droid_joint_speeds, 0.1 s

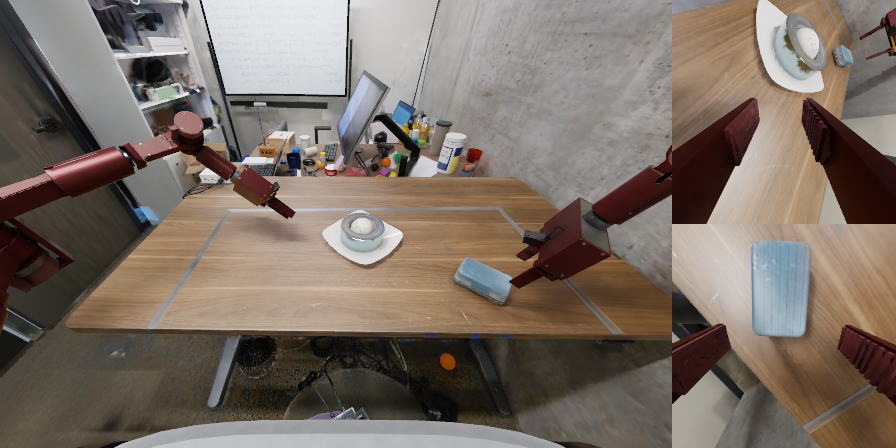R joints 60 40 -58 -104 129 64 -21, 398 -421 104, 16 21 -97, 78 -63 -1, 91. L joints -6 59 0 -69 -136 70 12, 594 144 116, -8 -74 -66, -68 -45 58, 36. Base. Camera 58 1 513, 77 0 -63, 0 -100 -1

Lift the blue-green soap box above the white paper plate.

[-0.15, 0.09, -0.05, -0.16, -0.13, -0.31, 0.33, 0.00, 0.00, 0.00, 0.00, 0.00, 0.00, 0.00, 0.00, 0.61, 0.000, 0.000, 0.00]
